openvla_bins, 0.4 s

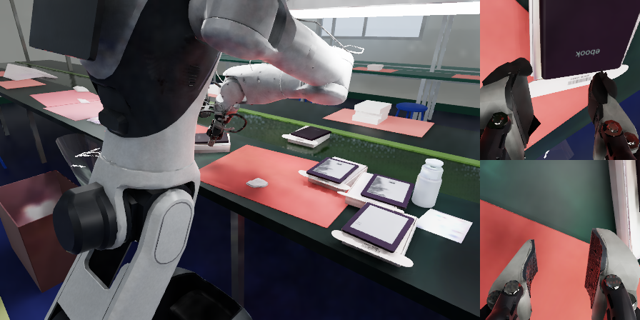R -103 -71 1079, -37 65 66, 14 -67 73, 39. L -152 -193 1269, 5 99 13, 19 12 -97, 39. Camera 460, 0 -92 -40

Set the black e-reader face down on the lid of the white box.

127 128 128 128 128 128 80 129 128 128 128 128 128 81
